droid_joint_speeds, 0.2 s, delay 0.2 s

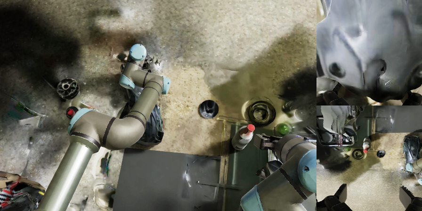R joints 44 -126 111 -96 -71 -41, 377 -294 796, 48 -2 -88, 1 100 -2, 88. L joints 79 9 23 -133 -80 -32, 916 236 31, 21 15 -97, -39 92 6, 88. Camera 60 -14 1724, 37 5 -93, 14 -99 0

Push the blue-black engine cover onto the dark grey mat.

[0.00, 0.00, 0.00, 0.00, 0.00, 0.00, 0.00, 0.00, -0.09, 0.16, -0.02, -0.04, -0.02, 0.00]
